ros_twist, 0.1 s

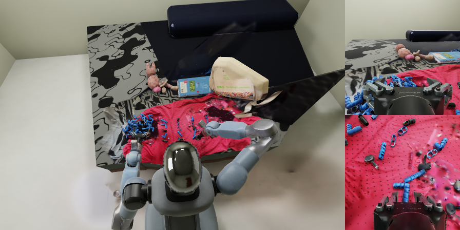R 471 -198 21, 26 22 -94, 63 -77 -1, 40. L 545 233 147, 95 -15 -26, -16 -99 1, 103. Camera -170 37 1365, 55 -3 -84, -9 -100 -2

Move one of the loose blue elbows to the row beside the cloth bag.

right_twist: {linear: {x: 0.000, y: 0.000, z: 0.000}, angular: {x: 0.00, y: 0.00, z: 0.00}}
right_gripper: {position: 0.039}
left_twist: {linear: {x: 0.000, y: 0.000, z: 0.000}, angular: {x: 0.00, y: 0.00, z: 0.00}}
left_gripper: {position: 0.103}
